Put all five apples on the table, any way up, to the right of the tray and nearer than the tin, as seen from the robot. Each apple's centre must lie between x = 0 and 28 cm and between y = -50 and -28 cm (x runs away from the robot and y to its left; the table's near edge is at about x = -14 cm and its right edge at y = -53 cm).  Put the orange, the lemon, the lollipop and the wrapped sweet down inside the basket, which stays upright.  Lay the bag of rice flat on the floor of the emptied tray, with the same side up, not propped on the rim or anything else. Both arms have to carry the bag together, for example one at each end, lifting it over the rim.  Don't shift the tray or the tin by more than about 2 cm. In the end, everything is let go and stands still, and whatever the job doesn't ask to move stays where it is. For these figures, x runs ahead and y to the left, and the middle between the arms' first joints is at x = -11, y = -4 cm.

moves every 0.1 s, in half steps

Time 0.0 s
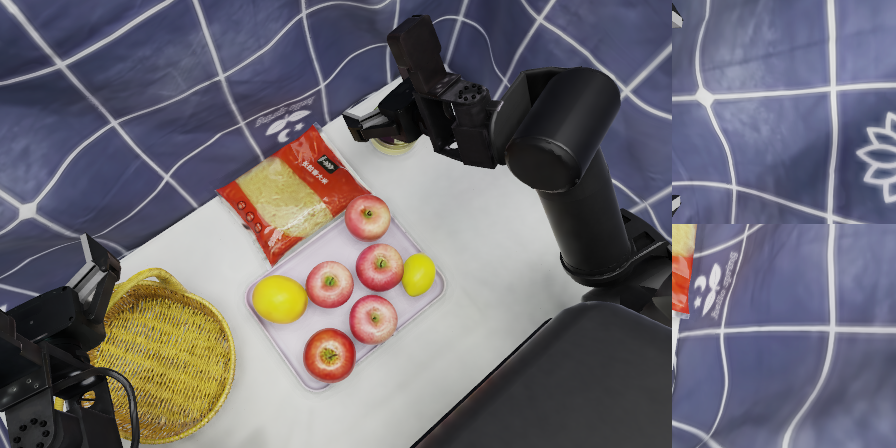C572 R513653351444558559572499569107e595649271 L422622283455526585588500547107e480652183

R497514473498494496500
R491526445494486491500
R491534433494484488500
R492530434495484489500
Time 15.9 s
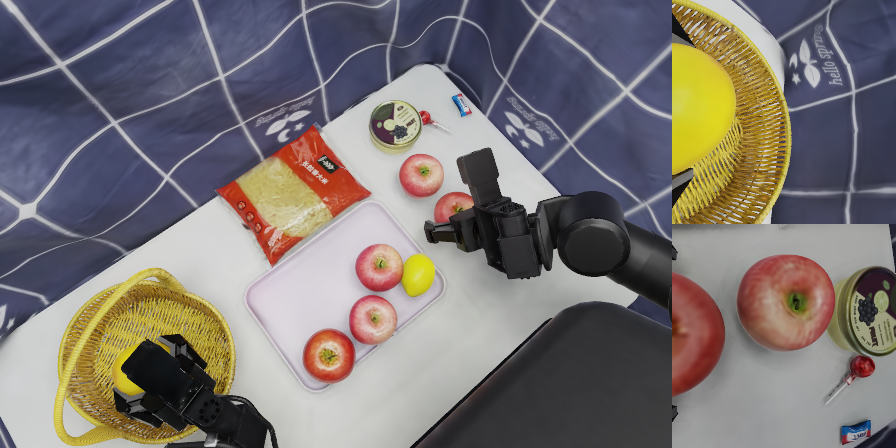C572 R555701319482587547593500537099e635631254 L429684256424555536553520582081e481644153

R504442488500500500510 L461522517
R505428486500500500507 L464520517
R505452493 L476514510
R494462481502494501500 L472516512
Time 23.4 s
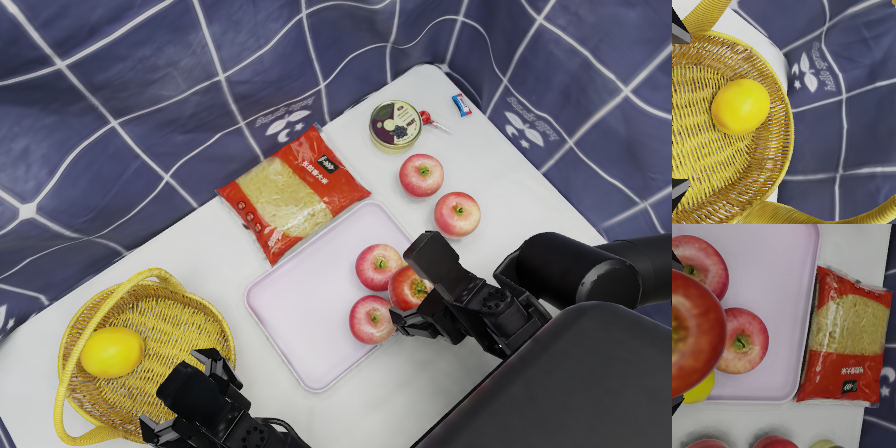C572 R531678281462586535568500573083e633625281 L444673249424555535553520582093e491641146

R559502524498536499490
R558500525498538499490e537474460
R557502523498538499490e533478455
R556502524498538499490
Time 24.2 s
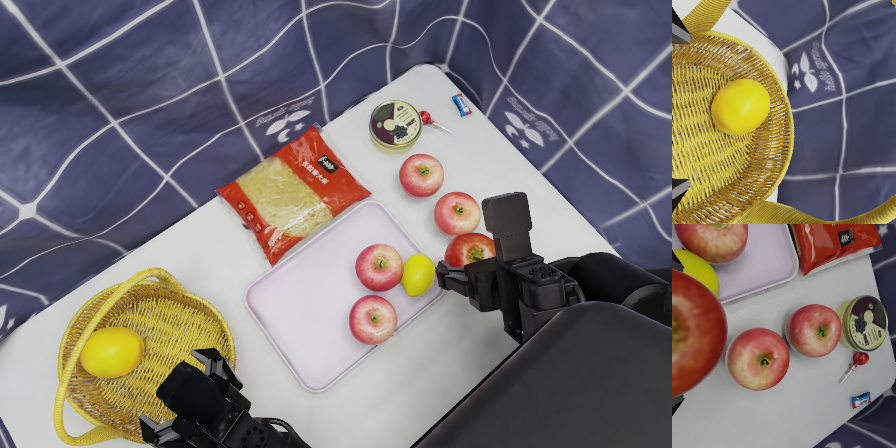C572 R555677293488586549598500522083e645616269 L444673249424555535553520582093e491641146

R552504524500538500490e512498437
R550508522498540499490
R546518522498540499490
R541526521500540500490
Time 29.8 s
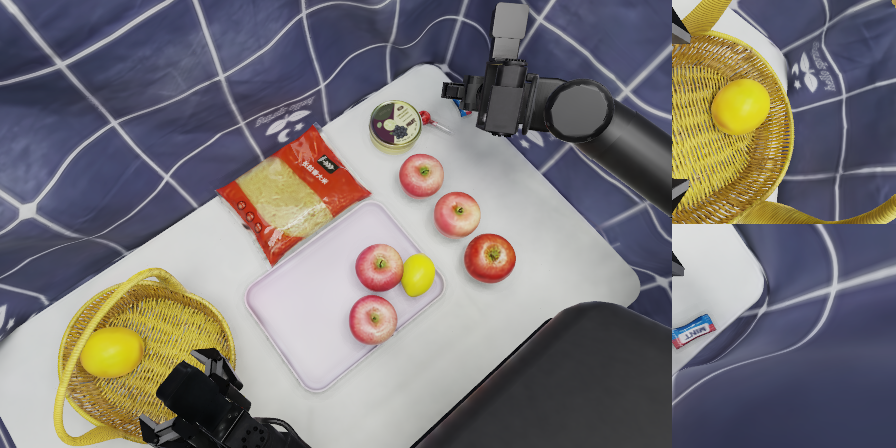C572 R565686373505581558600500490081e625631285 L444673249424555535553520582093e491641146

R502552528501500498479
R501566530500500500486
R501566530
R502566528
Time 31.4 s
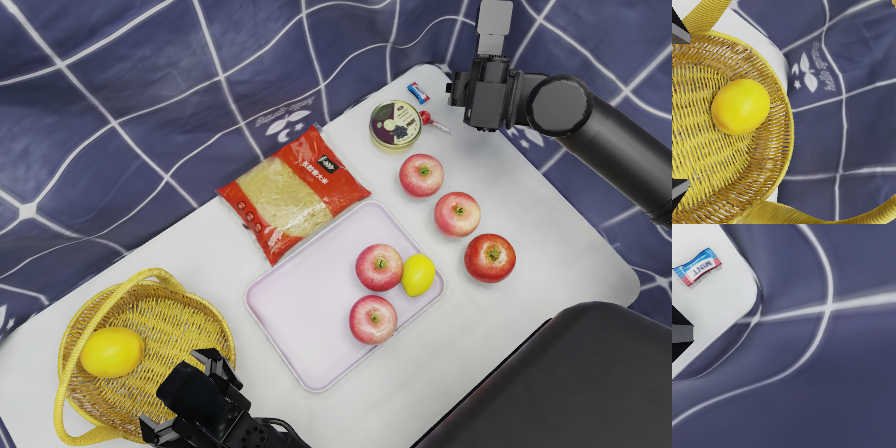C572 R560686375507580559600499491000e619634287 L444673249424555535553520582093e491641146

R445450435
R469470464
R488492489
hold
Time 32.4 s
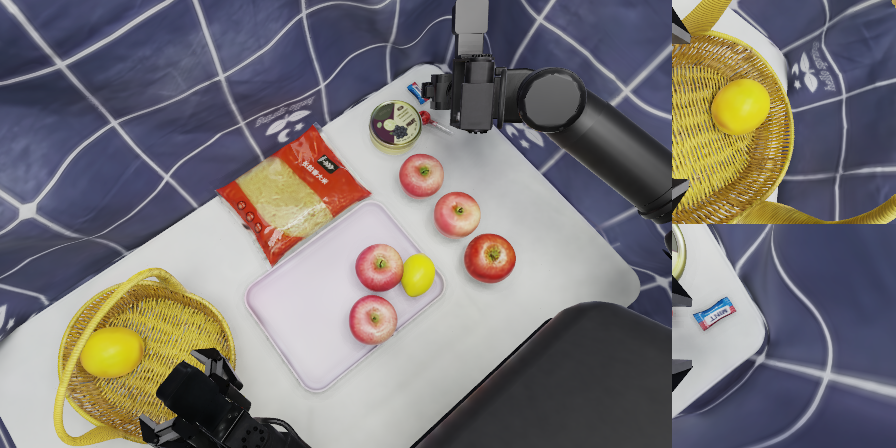C572 R550684373497581558600500505047e617634290 L444673249424555535553520582093e491641146

R485504526501484498540
R487504523503486499527
R490504518500490500512
R493504514500492500500
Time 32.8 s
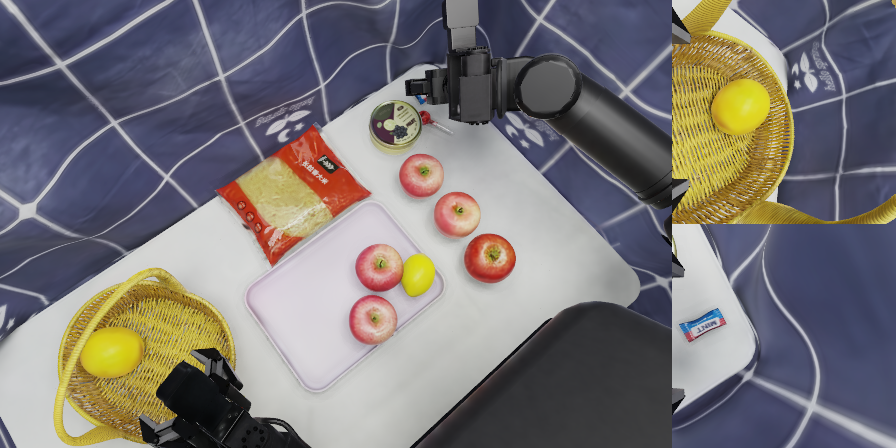C572 R547685377491581558599500515080e616632294 L444673249424555535553520582093e491641146

R493500514500492500500
R494502513501492498500
R493500514501492498500
R495502511500494500500
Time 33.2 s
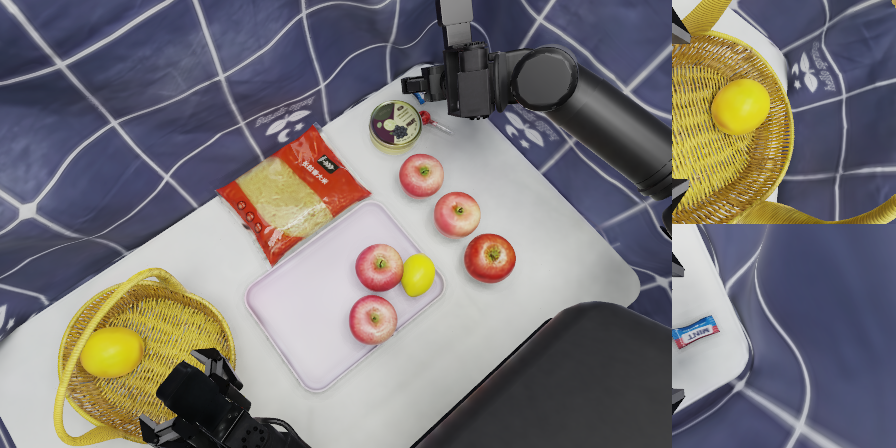C572 R545686379488581557598500520080e615630296 L444673249424555535553520582093e491641146

R499500509
R501500503
hold
hold
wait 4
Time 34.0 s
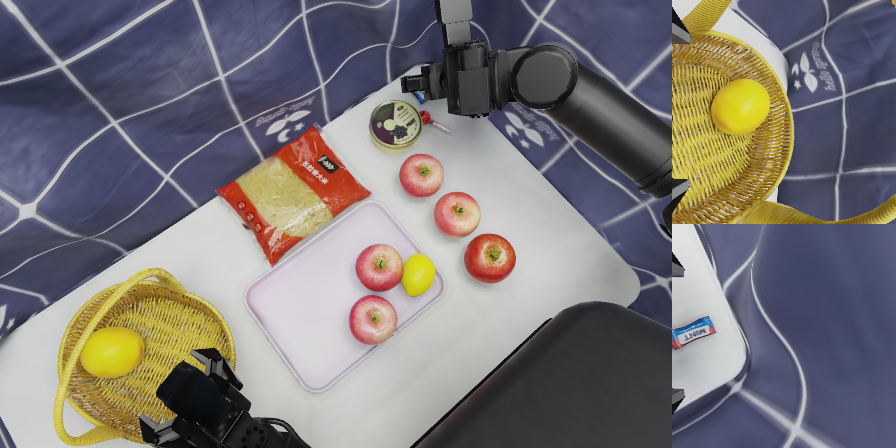C572 R545686380487581557598500521080e615630297 L444673249424555535553520582093e491641146

R497524515501498498478
R495552528501498498478
R492564529498498499485
R492566526
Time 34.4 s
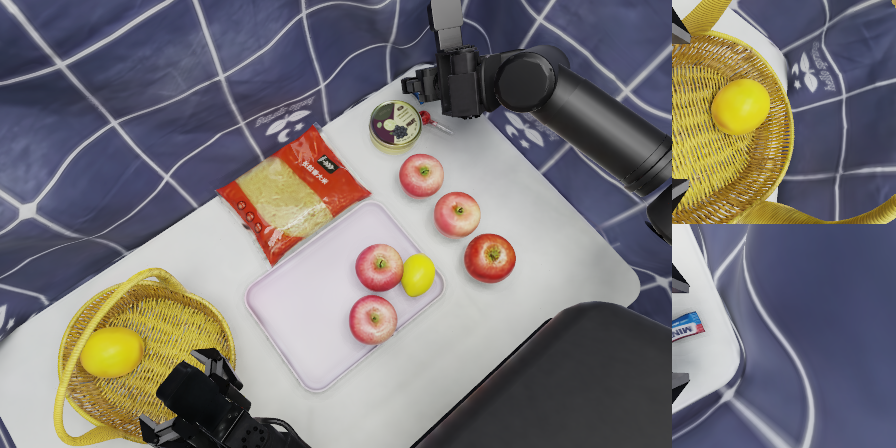C572 R544694385487581558597499523059e611631298 L444673249424555535553520582093e491641146

R492566529
R493550517
R495524507
R498508503
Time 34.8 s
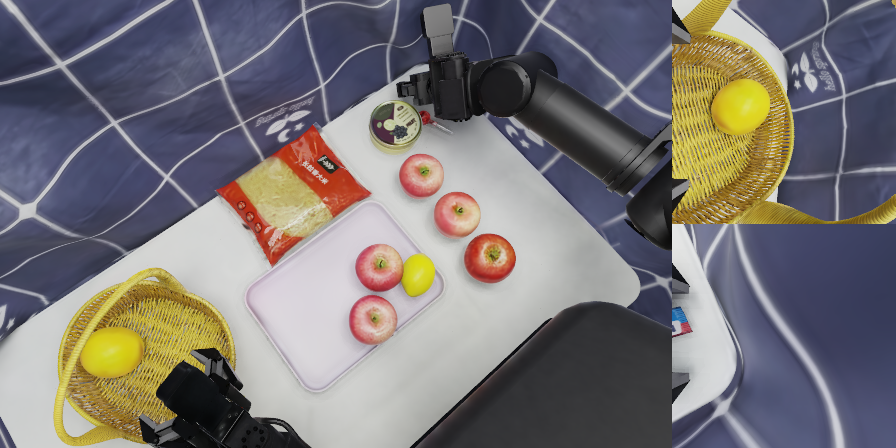C572 R543704389487581557597499523059e606632300 L444673249424555535553520582093e491641146

R497504501500502500460
R498502499500502500460
R497500498499500502460
R498500499499500502472
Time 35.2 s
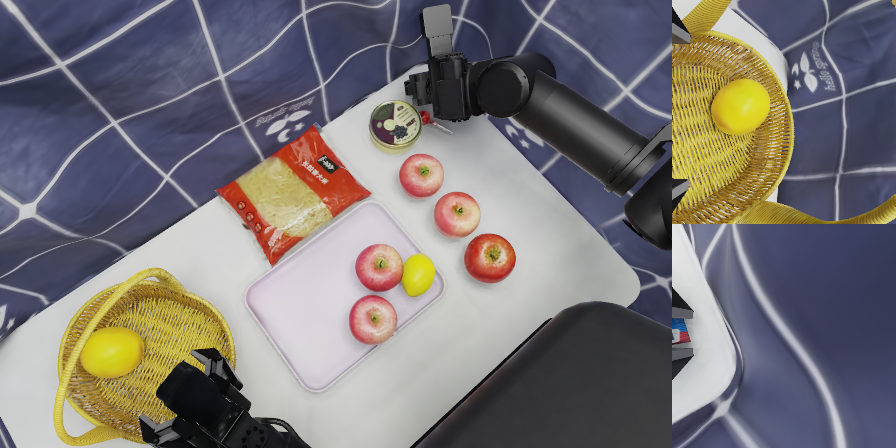C572 R543704389488581557598499522023e605633300 L444673249424555535553520582093e491641146

R498454499500500500478
R500408500500500500478
R481404475503500502478
R466430440
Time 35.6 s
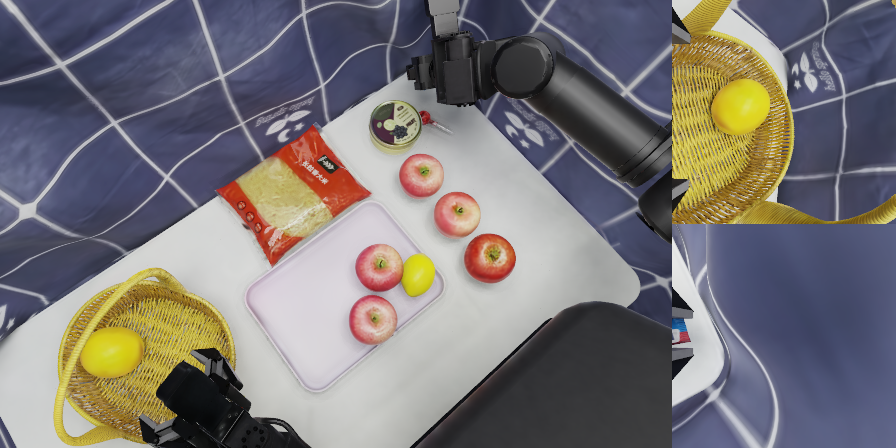C572 R541688385489581558598499521023e609631300 L444673249424555535553520582093e491641146

R455452418
R457450424e492528465
R476472457e490522476
R489494485
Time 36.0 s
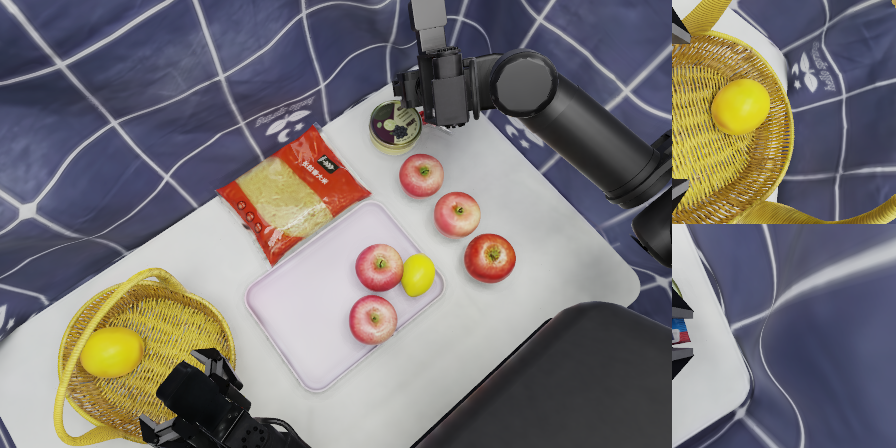C572 R535681373487581558598500522023e608635295 L444673249424555535553520582093e491641146

hold
hold
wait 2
R487504474498492499490
R471506446498484499490
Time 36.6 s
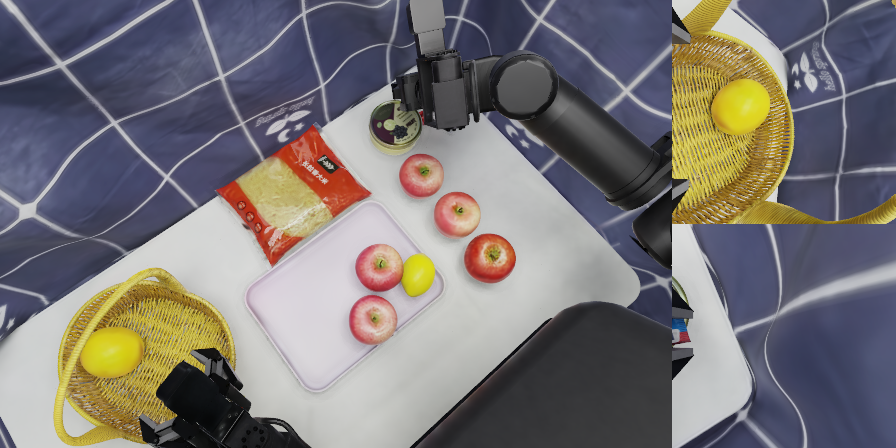C572 R533681370486581557597499525023e609635294 L444673249424555535553520582093e491641146

R464508432496482499490
R464510432496482499490
R465510435498482499490
R464510432497482498490
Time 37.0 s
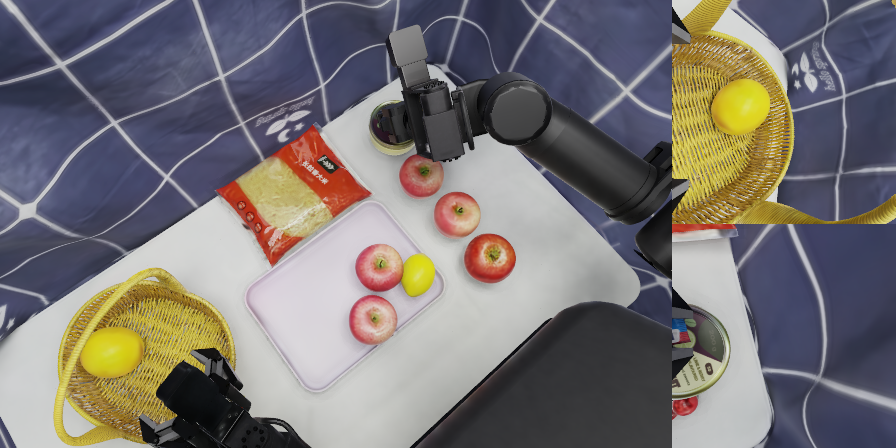C572 R526683357480582553593499537023e610637291 L444673249424555535553520582093e491641146

R464510432497482498490
R463508433498482499490
R464508432498482499490
R464508432496482499490
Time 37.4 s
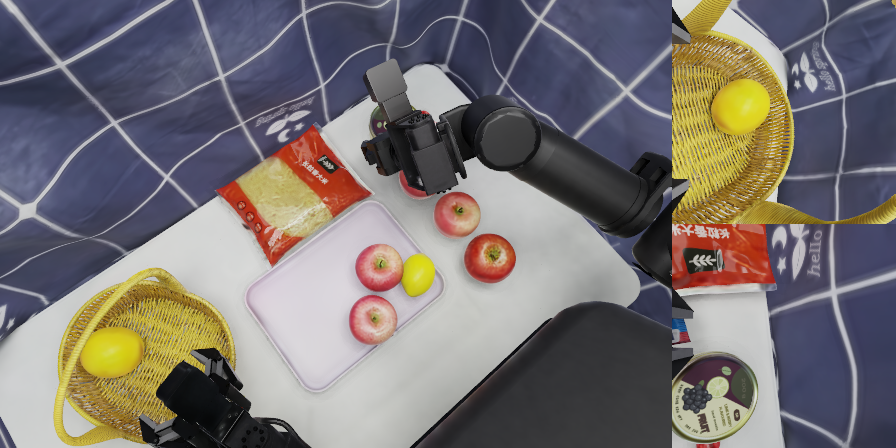C572 R520684345475583550588499547023e609638289 L444673249424555535553520582093e491641146

R463508433496482499490
R463508433497482498490e484516481
R463508433498480499490e482516480
R463508433497482501490
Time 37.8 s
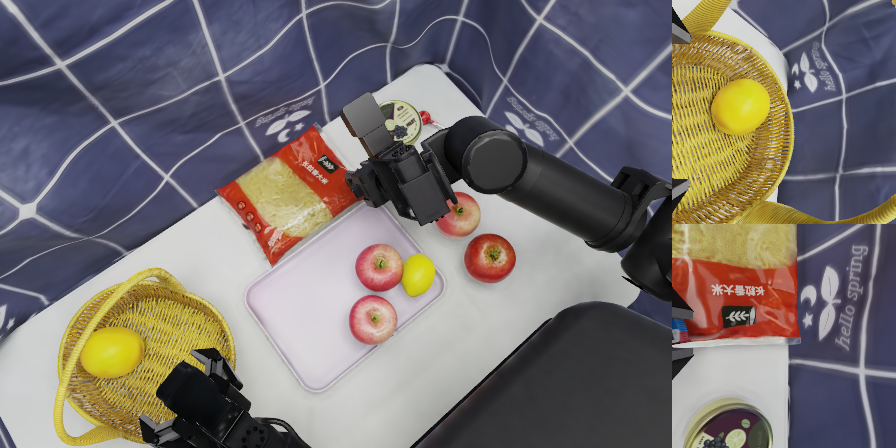C572 R512686332469584544581499558023e606641286 L444673249424555535553520582093e491641146

R466508433496482499490
R464508432497482498490
R463506433498482499490
R462504435497482501490
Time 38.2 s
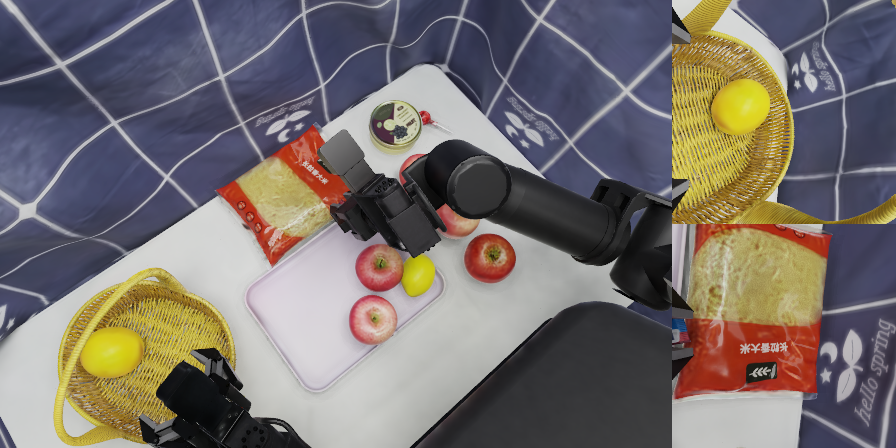C572 R505688317465586538572499569023e602644284 L444673249424555535553520582093e491641146

R464508436497482501490
R464510436498482499490
R463512433497480498490
R464522439498486499490
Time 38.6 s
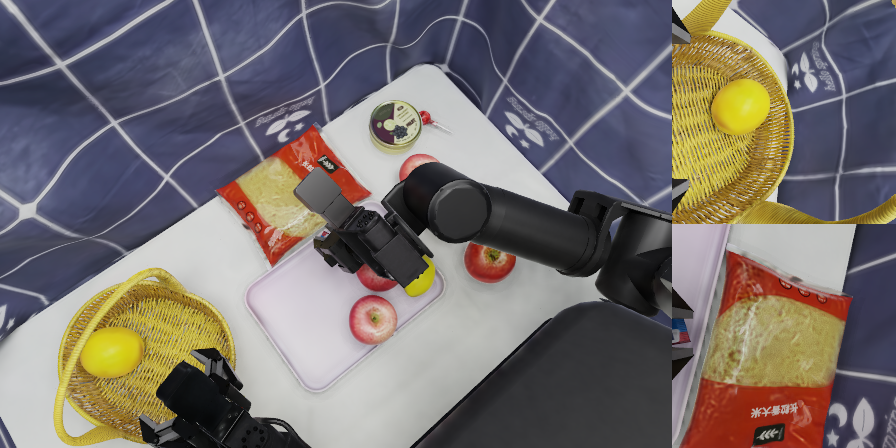C572 R498690304461587532563500578023e597646282 L444673249424555535553520582093e491641146

R468530444500494500490e477516467
R470536438497494501490e479516464
R475542444
R482546459
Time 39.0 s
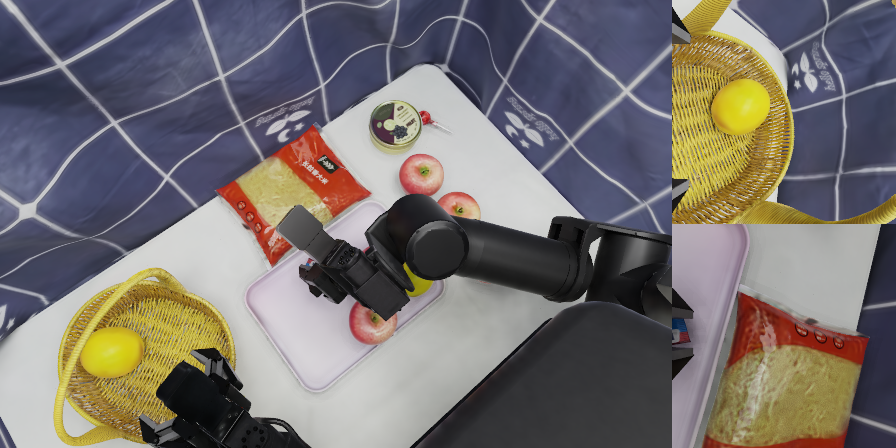C572 R492698295460586530561500580023e594648276 L444673249424555535553520582093e491641146

R491540474 L512504508499502497487
R499532487 L523506516499504494487
R501518498500500500526 L542510531498510492490
R504508498500500500526 L554512542498512489500
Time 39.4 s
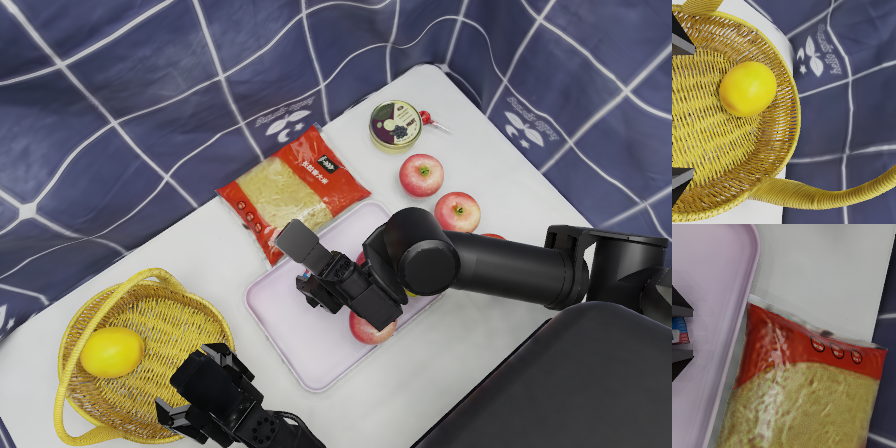C572 R491703292460586530560501580033e593649275 L450675253429559538558519579081e492642148

R503502499500500500522 L555512543496512488500
R508472496501500498507 L543510537497510491500
R513442492 L534508531500510493500
R508426491 L532508527499508494500
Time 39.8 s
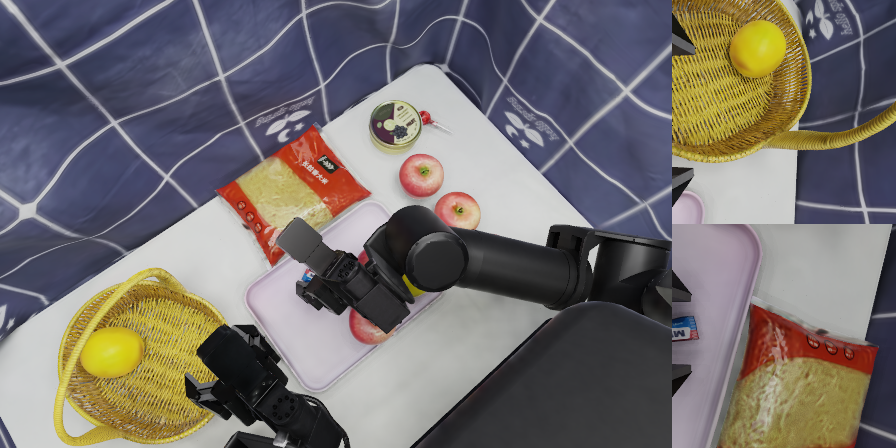C572 R493697291461587530560499580047e594649275 L458677259435563542564516575081e494645154

R506450495 L525506517498506496500
R514456507499498502533 L527506521499506494500
R526450518498494499533 L535508527498508492500
R534462545501488496522 L547510537498512489500
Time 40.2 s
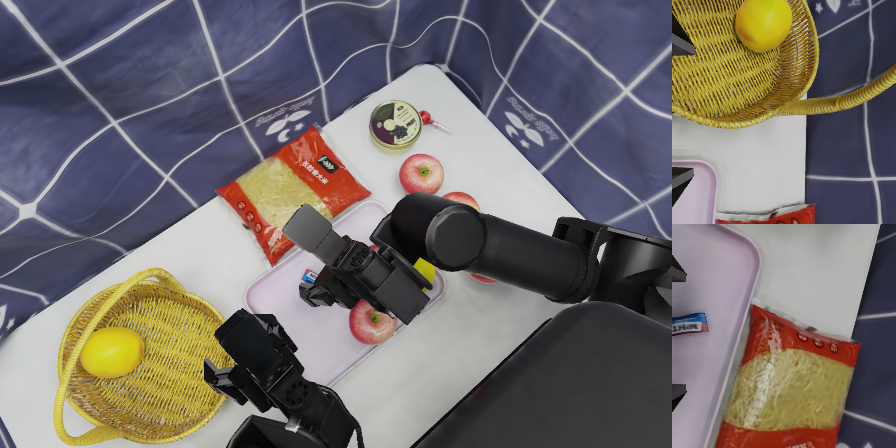C572 R497686292460588527557501582077e595647277 L466678264441568544569513571081e495648159

R537482562502482494506 L554512542496512488500e497516539
R540490569502480494500 L554512542498512489500e495516543
R539494566502480494500e536450585 L553512544497514491500
R540498569503482492500e537442587 L555514543496514488500
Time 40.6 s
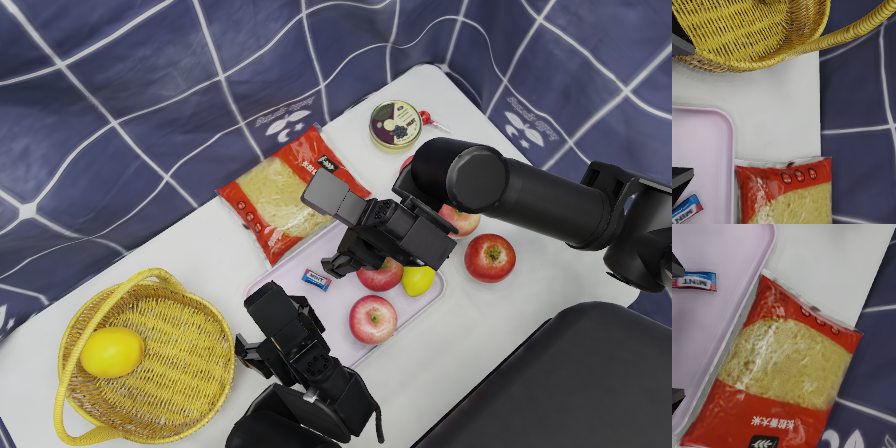C572 R503684302459589521545500589080e600641289 L476681271450573547576510565081e496650166

R542500570503482492500 L554510545498512489500
R539500566500482493500 L555512543498514489500
R542498570501482491500 L557512544496514488500e493510546
R540498569503482492500e532426563 L554512542498512489500e488508545
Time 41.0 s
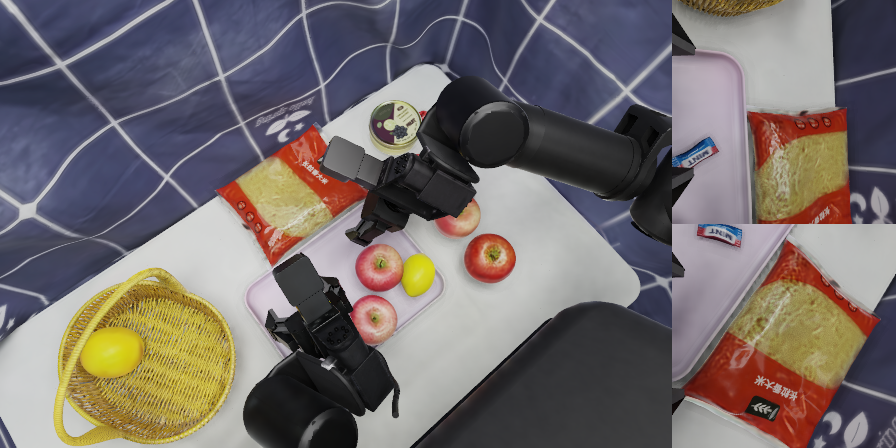C572 R512685316462591514530498595080e607630302 L489684281463579550583503556081e498652176

R536498561502484494500e534422560 L545510541498512492500
R538500558503484492500 L545510536497512491500
R536498557502482494500 L526504523499506494500
R540498562500482493500 L507502507e474502509
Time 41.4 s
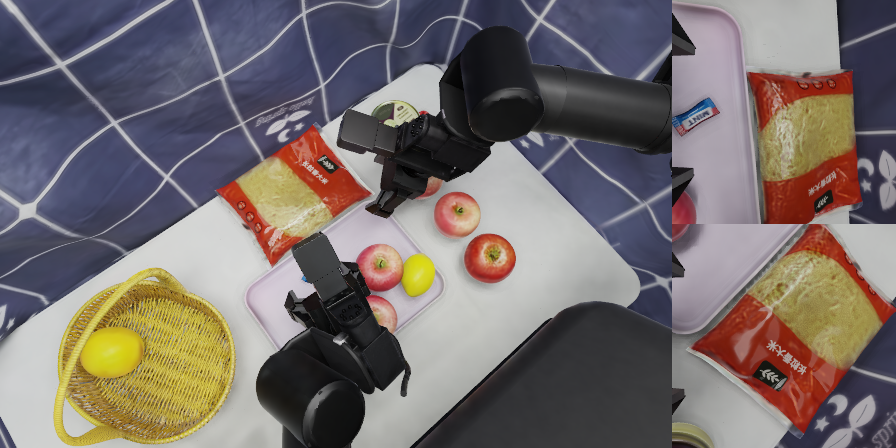C572 R519685326464593509519498598080e612618311 L496685287470581551586500551081e499653182

R541500564501482491500 Le464502502
R541500564502482494500 L497502501
R542500563502482494500
R545502562501482491500
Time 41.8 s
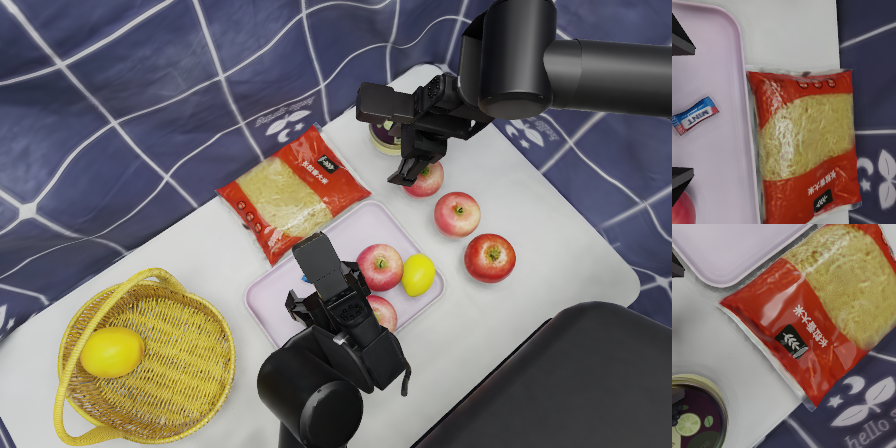C572 R528685340468595504503497600080e616606315 L496685287470581551586500551081e494653182

R543500561500480493500 Le477500501
R543500564500482493500 Le473500503
R543502564500484493500
R541502560500482493500
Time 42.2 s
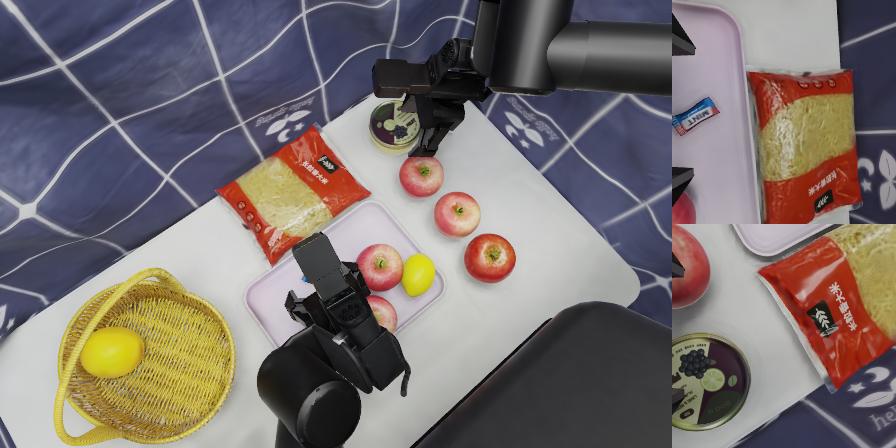C572 R536685352472596499488498599080e617600317 L496686287470581551586500551081e492653182

R545502562500482493500
R540502559500484493500
R527500538501492496500 Le479500502
R520500531499492497500 Le479500502
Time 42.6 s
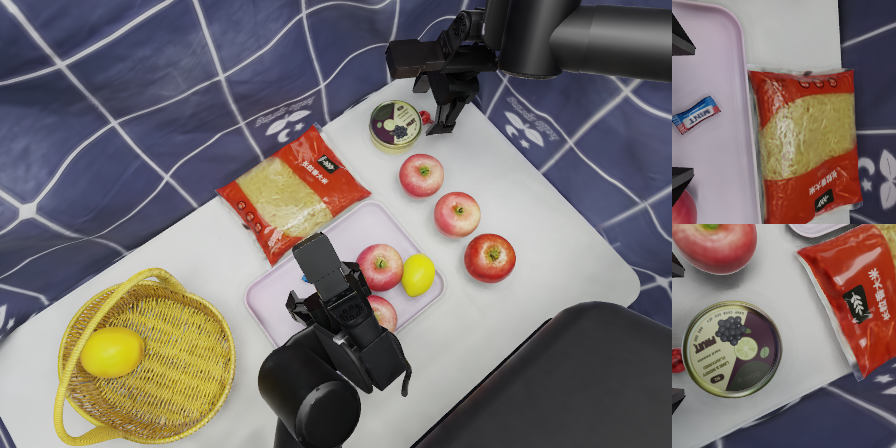C572 R542686361476597495477499597080e617598318 L496686287470581551586499551081e490653182

R520500531499490497500
R522500532501492496500
R514500522499494497500
R509500518499496497500
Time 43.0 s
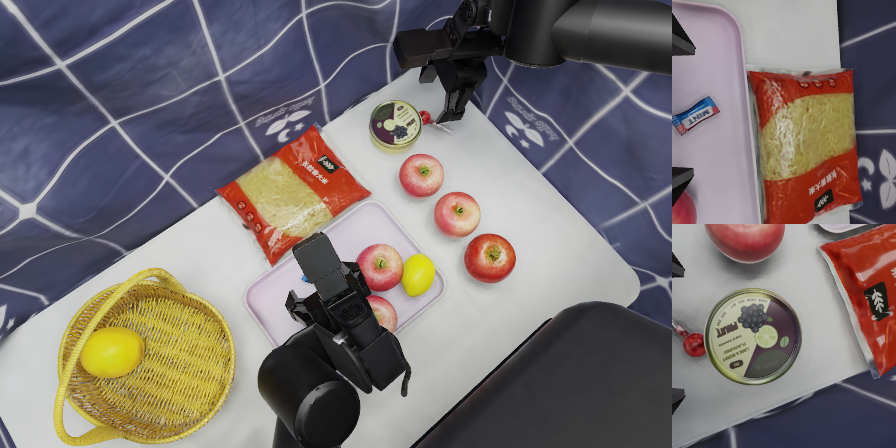C572 R546686367479598494472500596080e616598319 L496686287470581551586500551081e489653182

R509500516501496498500
R508500513500496500500
R511500512498496499500 Le483500503
R510500514499496497500 Le483500503
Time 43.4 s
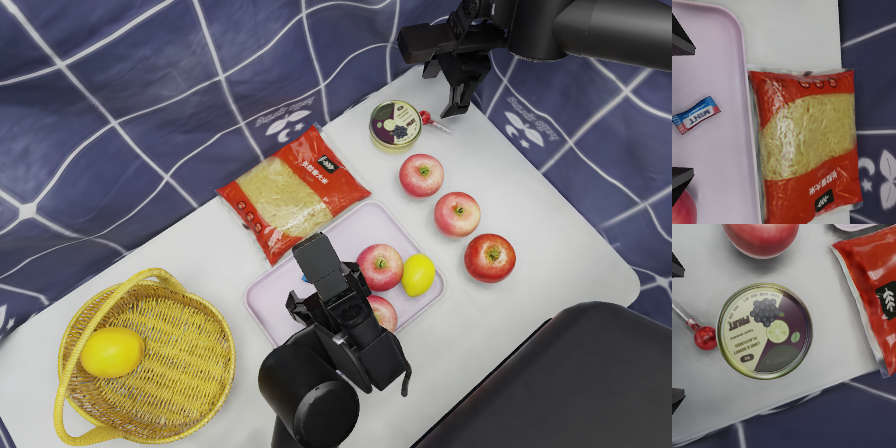C572 R548686369480598493469501595080e616598319 L496686287470581551586499551081e488653183

R505500513
R503500507
hold
hold
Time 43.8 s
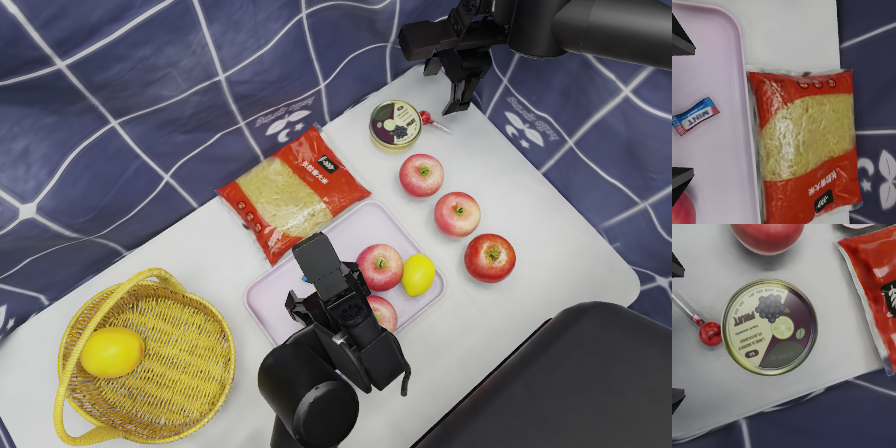C572 R548686370480598493468501595080e615598319 L496686287470581551586500551081e487653183

hold
hold
hold
hold
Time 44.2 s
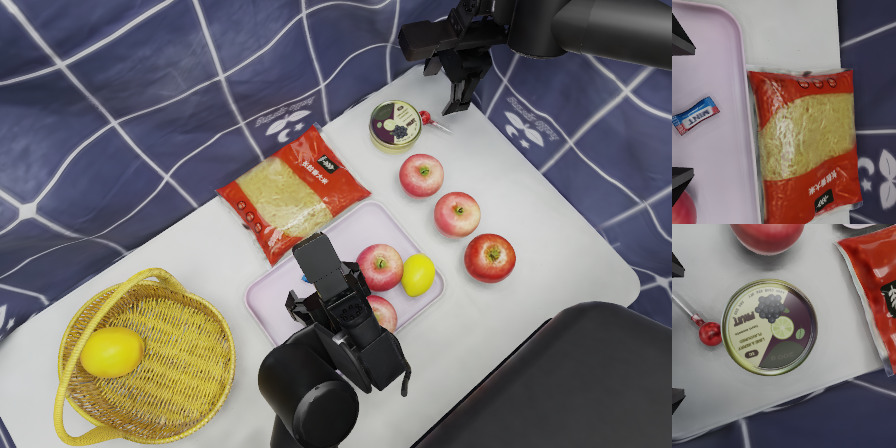C572 R548686370480598493468501595080e615599319 L496686287470581551586500551081e488653183

R496530499502498501474 L495528511499490502478
R493558500502498501474 L491556520499480502478
R495574494498500499481 L497564522498478499484
R493574495498500499495 L492564522498486499495
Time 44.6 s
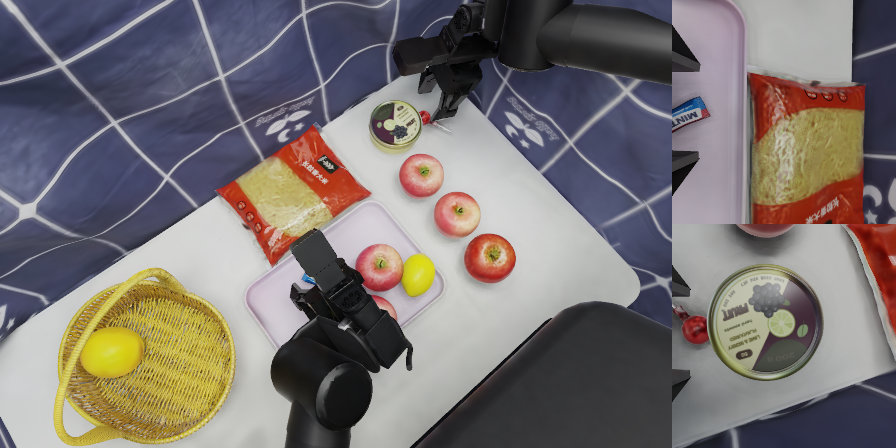C572 R547695371479598494468499595055e612602319 L494694290463580547579500561060e491653185

R492574494 L490568522
R497552493 L487546515e474500516
R502524494 L495518507e470498511
R503508499 L497504505
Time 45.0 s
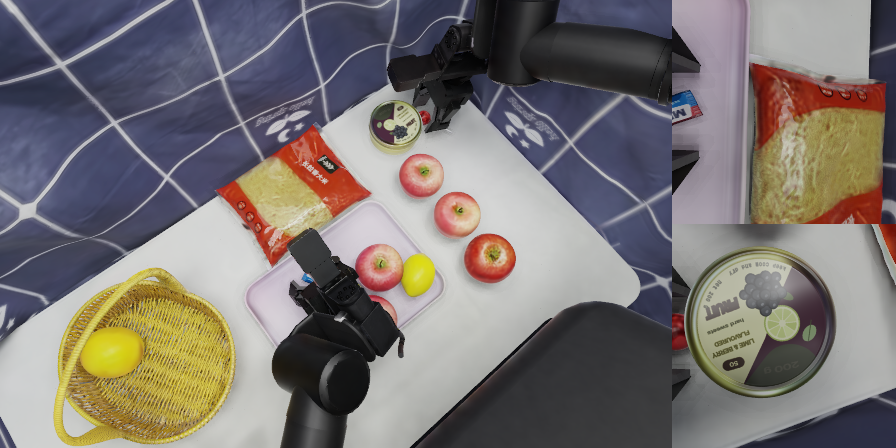C572 R546704370480598493467500595054e607607319 L492704293463581546578500563059e487653188

R500506500500500500460 L501500503500502500460
R498504499500500500460 L500498500500502500460
R499502497500500500468 L500498500500500500460
R499502497500500500485 L498500499500500500471e481498504
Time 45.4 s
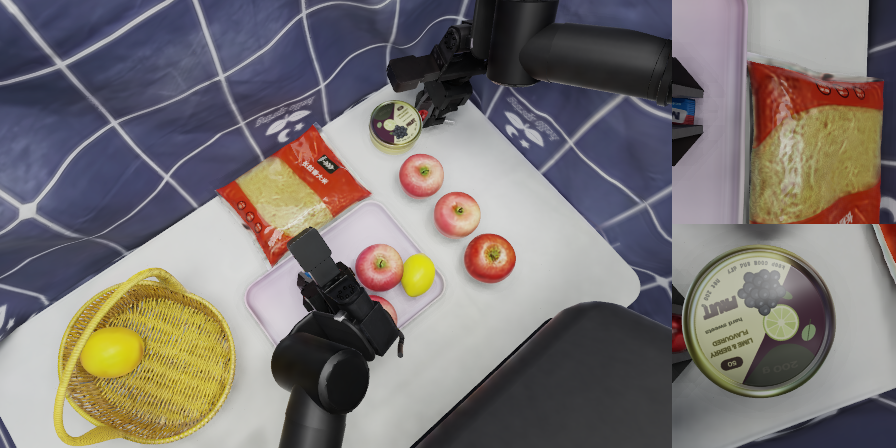C572 R545705370480598493467500594027e608606319 L492703294463581546578500563021e486653188

R501454498500500500485 L501454498500500500479e478498507
R503408499500500500485 L500408500499502502479
R497382508 L479398481504500498479
R494384505 L456416455
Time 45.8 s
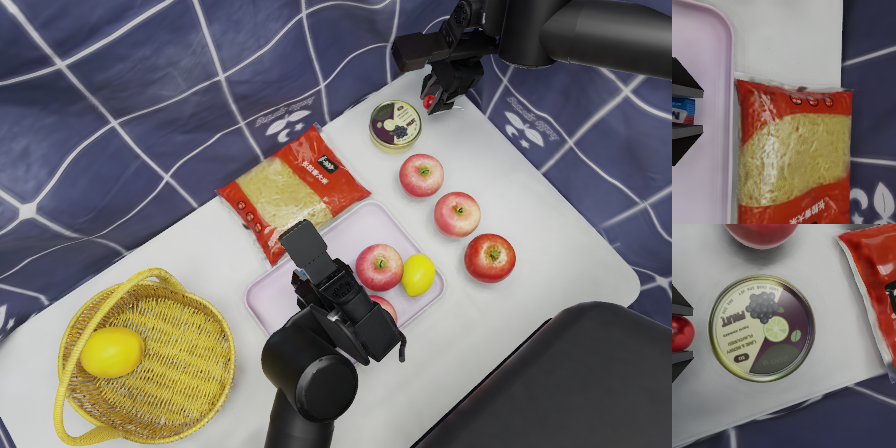C572 R546688369480598493467501595027e613600320 L489688290463581545578500562021e483653188

R495430504 L456448451
R497474505 L474464470
L485476480e504500481
L487480484e509500484
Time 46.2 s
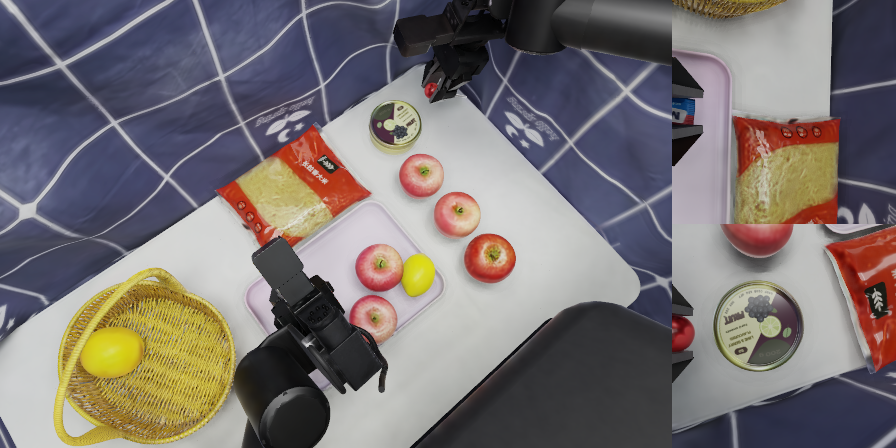C572 R546682370480598493467499594027e615597320 L484682284463581546578501562021e480652182

L492484487
L494486491
L494488491
L494488491
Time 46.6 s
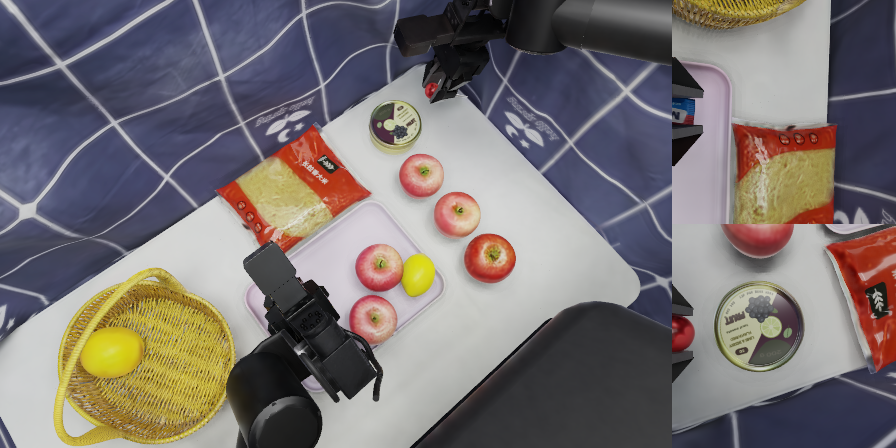C572 R546682370480598493467500594027e615597320 L482679281463581546578500563021e480652180

L494488491
L494490491e510500492
L497494493e512502494
L503496499
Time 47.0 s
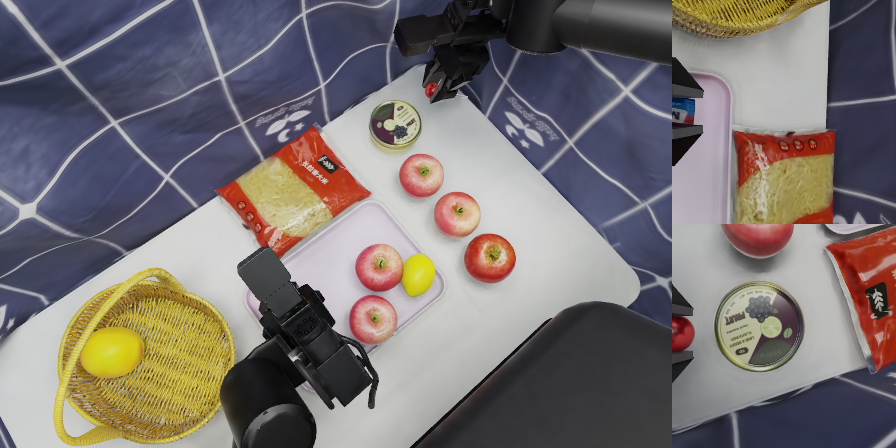C572 R546682370480598493467500594027e615597320 L481678280463581545578501563021e481652179

L503496502
L503496502
L502496501
L502496501
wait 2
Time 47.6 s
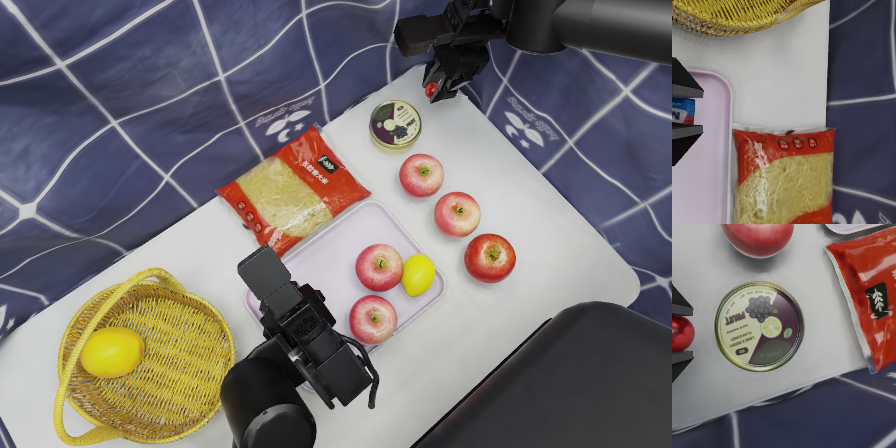C572 R546682370480598493467500594027e615597320 L481678280463581546578500562021e481652179

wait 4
R483500476500508500490 L478500480502504504490
R466498450501514503490 L458500459504506505490
R457498436499512504490 L444502447503506507490
R460500438499512504490 L446500448504506505490e478476426
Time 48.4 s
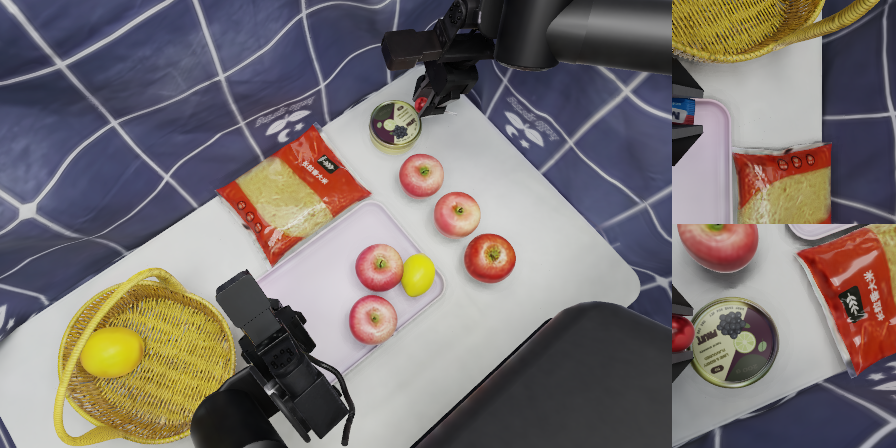C572 R541682362478597496476499597027e616597319 L474677274463579549581501559021e474649170

R458500437499512504490 L446500448504504505490e485470424
R457500436498512506490 L447502444503504507490
R457498436498512506490 L445500445503506507490
R457498436499512504490 L445500445503506507490
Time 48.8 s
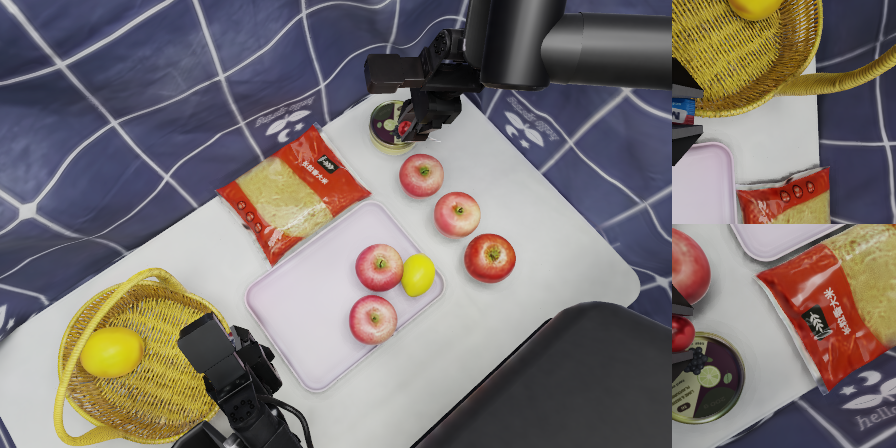C572 R532682349474597499488498599027e615601318 L462677262463575554583502555021e467640153

R455498435499512504490 L444500447504506508490
R457500436498512506490 L446506448503506507490
R457500436500512507490 L442510450503506507490e479432435
R464500446499510504490 L451510459503506507490e488444450
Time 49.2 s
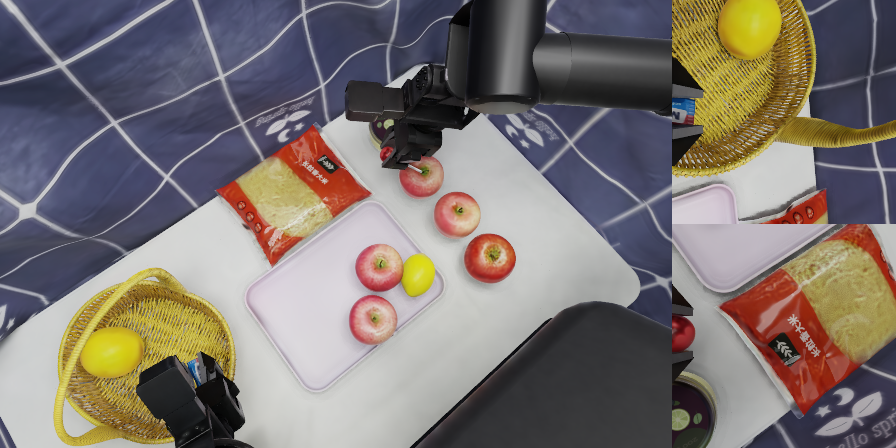C572 R524681337471596502497497600027e611608317 L451677254462571559586503551021e460627140

R465498449499510504490 L456522479
R464498451499512504490 L456536501
R457500439498512506490 L457544524
R457500436498514506490 L464546538
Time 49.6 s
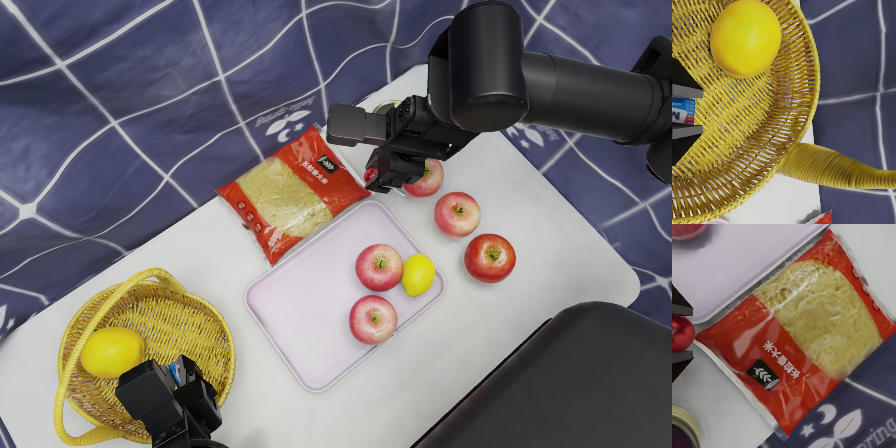C572 R517681326469595505506496600027e605620313 L443684255462571559586505550021e459627141

R456500433495514507490 L469548544
R458500442498516506490 L468548546
R459500443498516506490 L468550546
R461502437497514505490e474532477 L471548546
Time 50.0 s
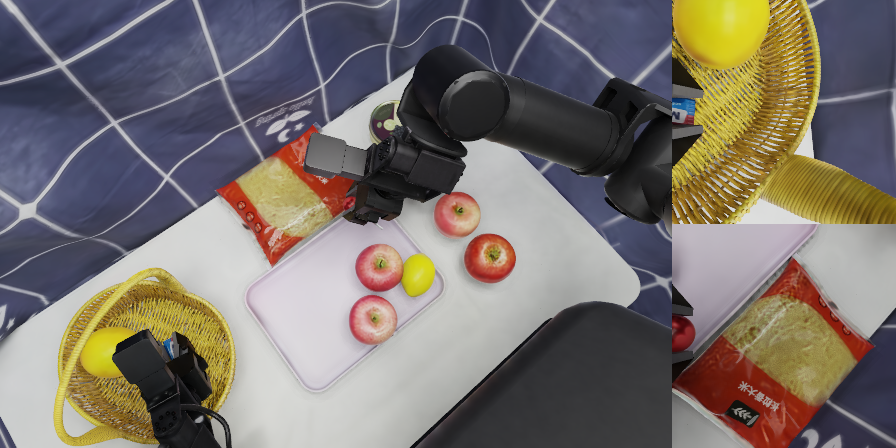C572 R508680314466593509517497598027e597629307 L437694264462571559586505550021e459634150

R462504439497516505490e481516489 L478538536
R463506438498514503490 L485528526
R462502439498512503490 L486522520
R461510437498514503490 L492512512500500500515
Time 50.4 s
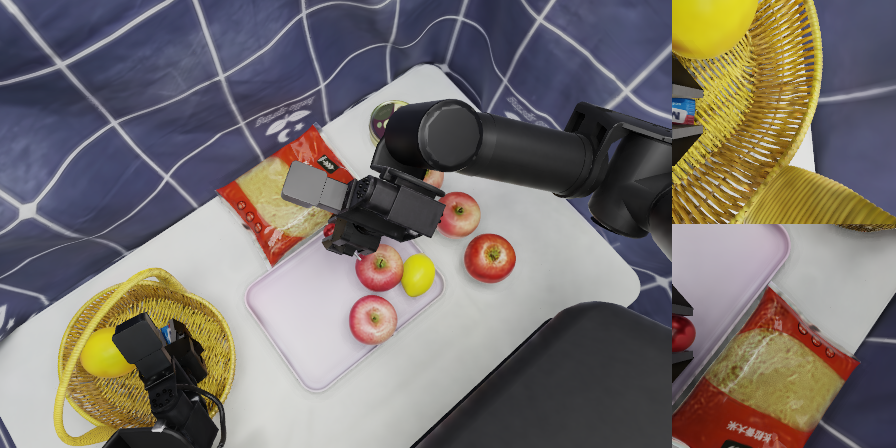C572 R500680303464592513529498596027e593633304 L433699269462571559586505550022e459638156

R461520437498516506490e486520478 L497504505500500500515
R470520441497512505490e493516483 L500502500500500500513
R487514467499506502490
R493508483
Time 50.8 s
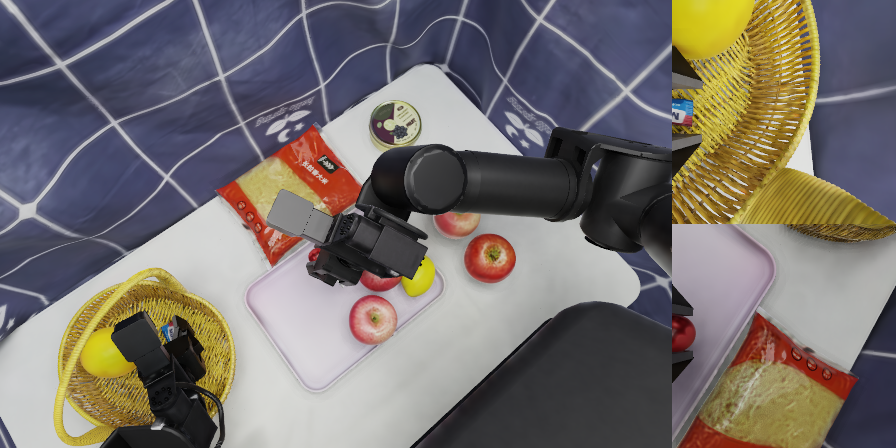C572 R496683294463592515536500593027e591636300 L433699270461571559586505550035e459638156

R493520485 L514482480
R490534483 L526462462
R490542479 L530454453
R494530484 L521470466e513482463
